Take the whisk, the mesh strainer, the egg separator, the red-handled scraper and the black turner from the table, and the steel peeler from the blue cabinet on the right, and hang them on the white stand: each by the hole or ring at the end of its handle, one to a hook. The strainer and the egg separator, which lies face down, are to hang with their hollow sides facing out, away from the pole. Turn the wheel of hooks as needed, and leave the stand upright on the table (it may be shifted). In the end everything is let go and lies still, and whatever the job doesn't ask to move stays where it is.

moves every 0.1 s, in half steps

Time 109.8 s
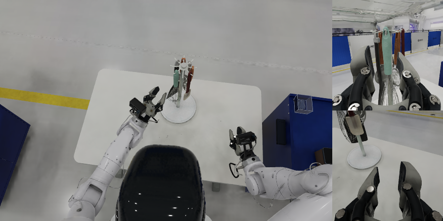C566 R577758344472517594596501528032e614673268 L498730376559452565576505435037e426753266

L491502493
L496502498
hold
hold
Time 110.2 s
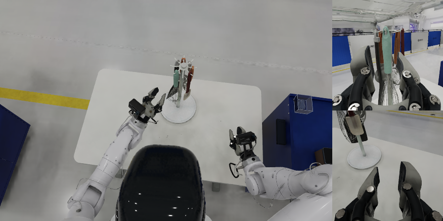C566 R577758344472517594596501528032e614673268 L498730375559452565576505435037e425754265

hold
hold
hold
hold
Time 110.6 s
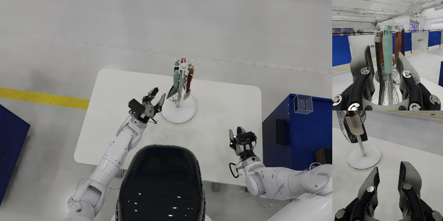C566 R577758344472517594596501528032e614673268 L498730376559452565576505435037e425754265

hold
hold
hold
hold
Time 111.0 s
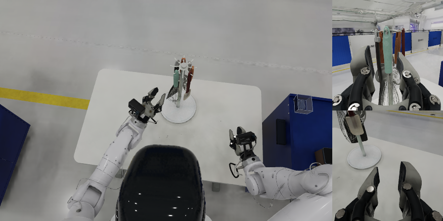C566 R577758344472517594596501528032e614673268 L497730376559452565576504435037e425754265

hold
hold
hold
hold
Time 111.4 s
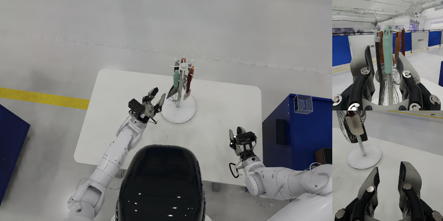C566 R577758344472517594596501528032e614673268 L497730376559452565576504435037e425754265

done
